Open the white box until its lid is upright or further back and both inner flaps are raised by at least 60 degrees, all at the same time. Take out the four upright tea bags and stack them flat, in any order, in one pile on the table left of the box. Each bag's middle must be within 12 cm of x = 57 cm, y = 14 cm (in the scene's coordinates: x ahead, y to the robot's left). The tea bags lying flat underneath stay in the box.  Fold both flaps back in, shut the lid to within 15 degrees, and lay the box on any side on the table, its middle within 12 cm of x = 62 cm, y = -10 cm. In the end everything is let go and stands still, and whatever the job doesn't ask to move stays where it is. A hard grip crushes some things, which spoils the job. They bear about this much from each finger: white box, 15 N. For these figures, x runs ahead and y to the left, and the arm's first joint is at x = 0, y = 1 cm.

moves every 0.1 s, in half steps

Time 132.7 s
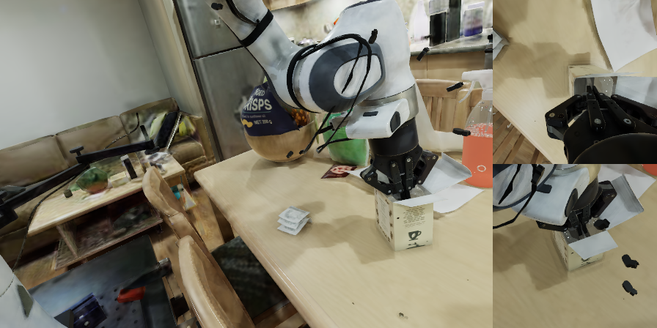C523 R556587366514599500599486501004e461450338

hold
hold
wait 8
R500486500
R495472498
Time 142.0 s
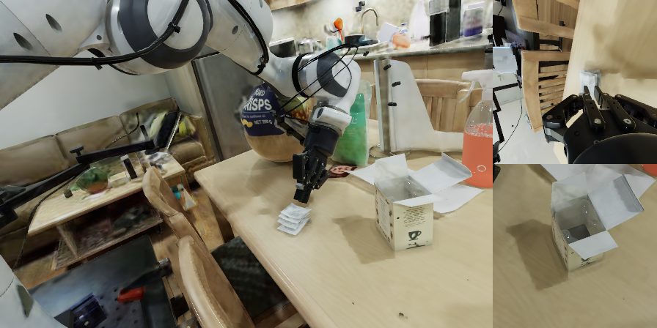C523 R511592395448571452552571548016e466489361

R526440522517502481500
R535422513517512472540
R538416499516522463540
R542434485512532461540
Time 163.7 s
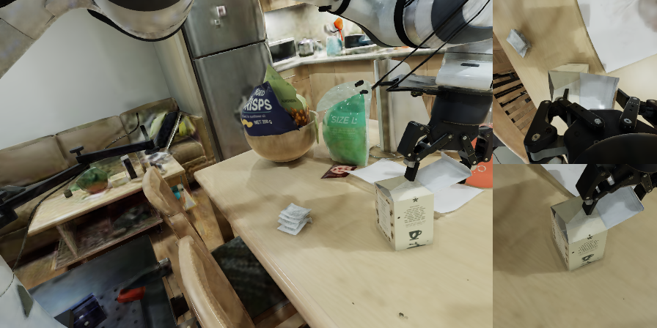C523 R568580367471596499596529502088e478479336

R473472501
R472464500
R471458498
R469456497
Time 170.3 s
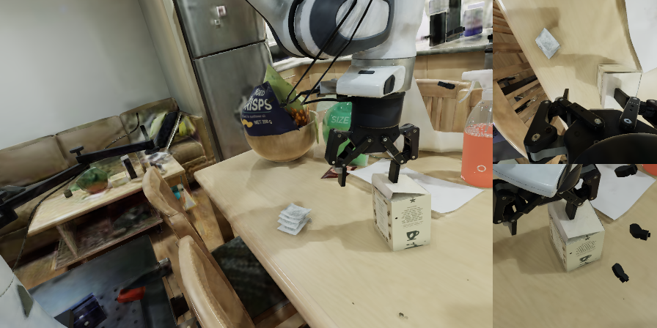C523 R539574366483599501599517503088e455443335

R495520498
R495520498
R497520499
R497518499
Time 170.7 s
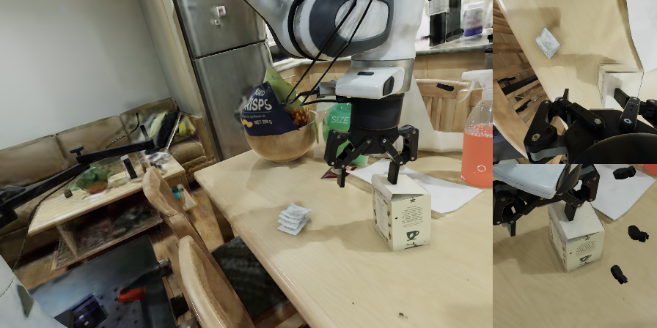C523 R538575366483599501598517503088e455443335

R498518501
R498518501
R500516500
R500516500
R499516498
R499516498
R499516498
R499516498
R499516498
R500516500
R500512500
R503506501
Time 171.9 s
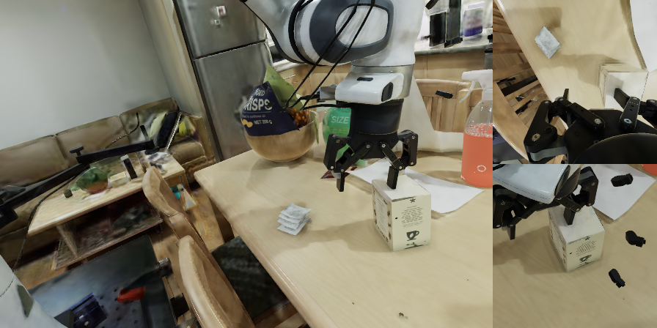C523 R537577366482598500598518502088e456443335

R504502503
R504500503
R504500503
R504500503
R504500503
R504500503
R509478500499498503500
R515456498499496507500
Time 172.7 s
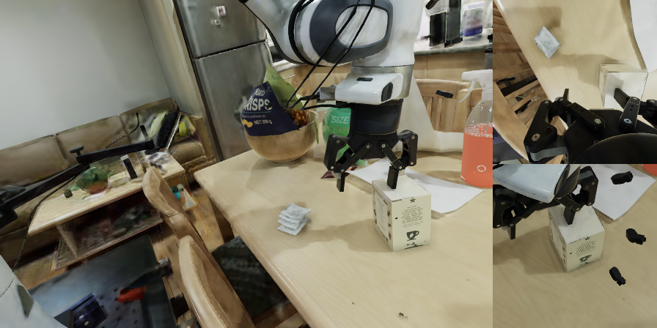C523 R538576366483598500598517502088e456444335

R536452498499496514460
R555456496498496522460
R576474496499498523460
R590494497499498526463
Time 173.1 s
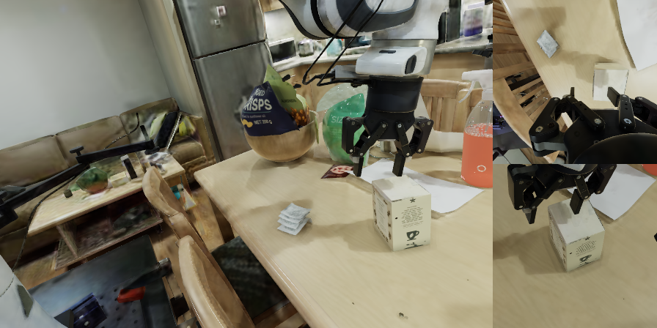C523 R545569366476597499597524501063e460448335

R591510499500496528473
R585516505501496527482
R577516510504494523490
R557522512505494520500
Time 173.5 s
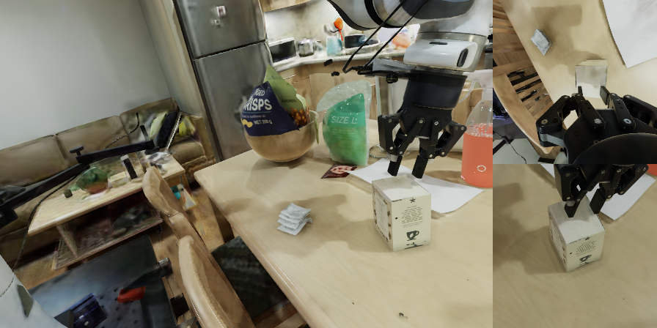C523 R556571365467594496594533500040e471463336

R542524513505496518500
R527524512507496517500
R517514513507496512500
R507510512508496509500
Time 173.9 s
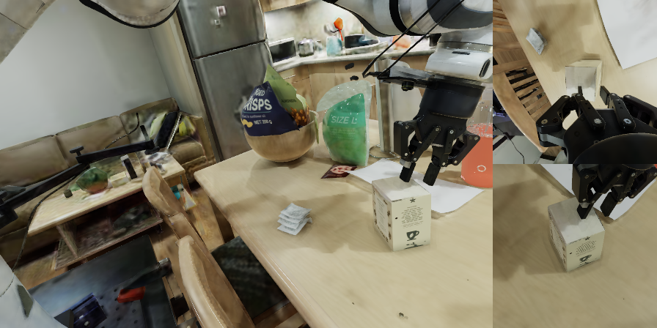C523 R560575365462592495593538501040e477475336

R500506512508498509500
R495504512508498509500
R492506511508498509500
R492508509508498509500
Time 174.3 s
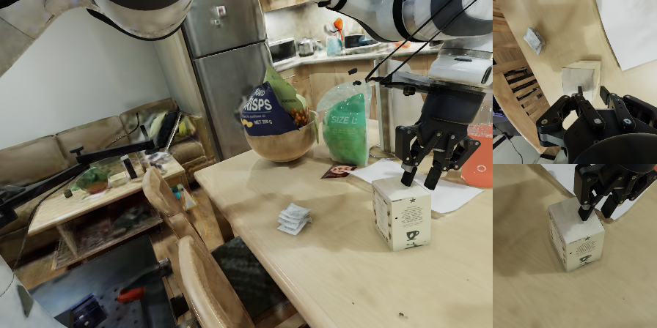C523 R561578365461592495592539501040e478479336

R491502508508498509500
R491496508508498509500
R493492508509498508500
R493492508509498508500
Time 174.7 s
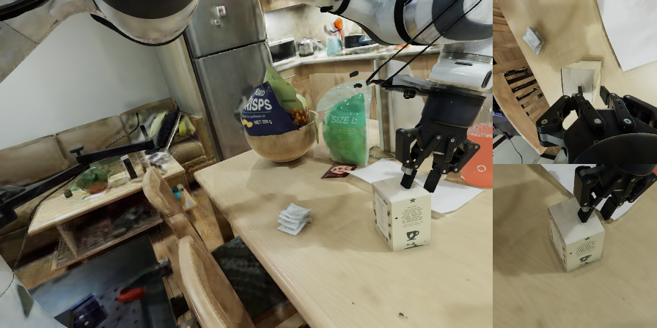C523 R560579365461592495592540501040e478481336

R493492508508498507500
R492492509508498507500
R492492509508498507500
R492492509508498507500
R492492509508498507500
R492492509508498507500
R492492509508498507500
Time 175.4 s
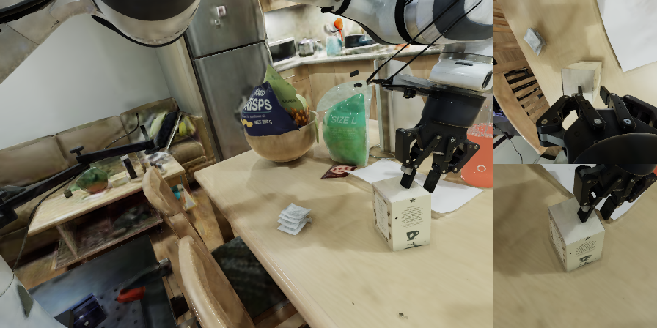C523 R560579366460591496592540502040e478481336

R492492507508498507500
R497494504506500506500
hold
hold
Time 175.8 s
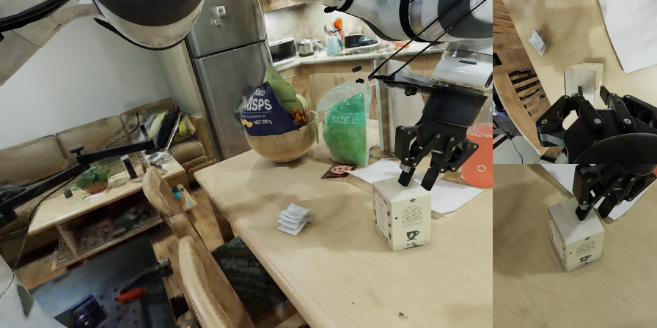C523 R560578366458591498591542503040e479482335

hold
hold
hold
hold
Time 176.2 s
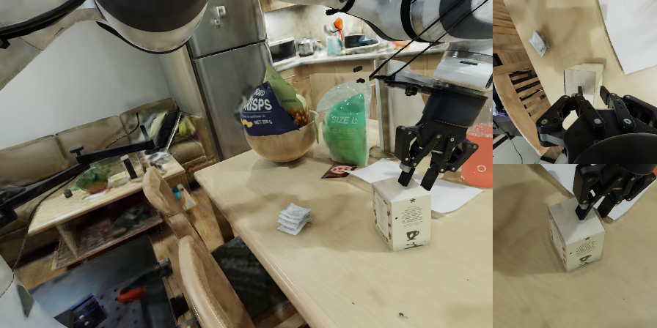C523 R560578366457590498590543503040e479483335

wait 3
R493500499
R486500499
R484500500
R478498498500500496500
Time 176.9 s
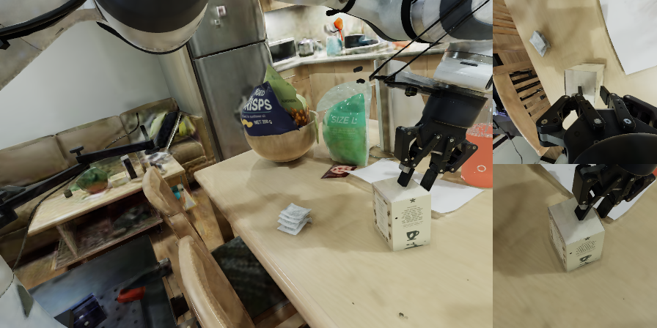C523 R559578366457590498590543503040e479483335

R474494499e476428507
R474490499501500493500
R472484500500500491500
R471482498500500491500
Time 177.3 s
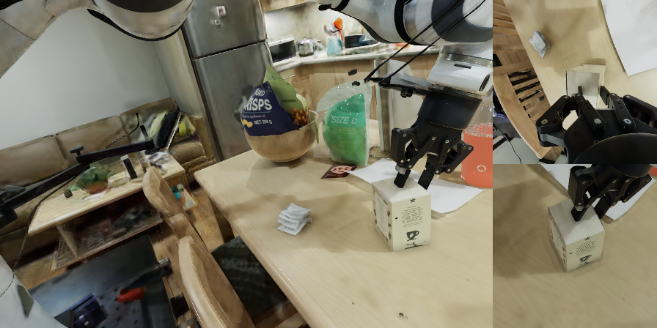C523 R558578367458591499591542503040e478478336

R470482496500500491500
R468484493499500489500
R467484491499500489500
R466486489499500489500
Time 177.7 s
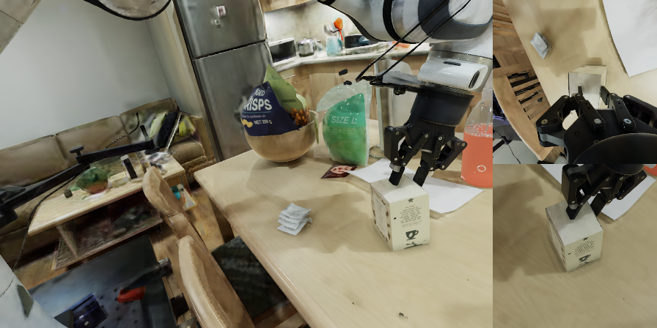C523 R556577368461592500592539503040e475472336

R465486487498500488500
R465486487497498486500
R465488487497498486500
R463486484497498486500
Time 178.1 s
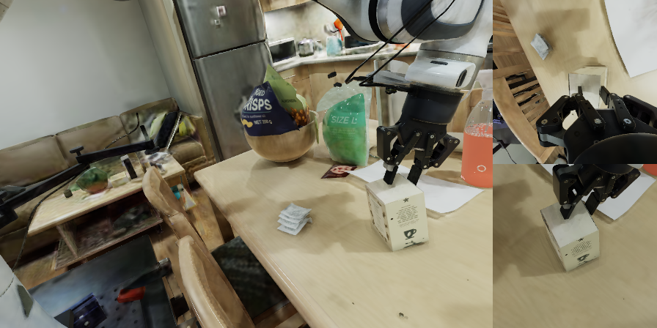C523 R554576368465594500594535503040e472465336

R462488482496498484500
R466488480496498484500
R463488479496498481500
R463488479496498481500
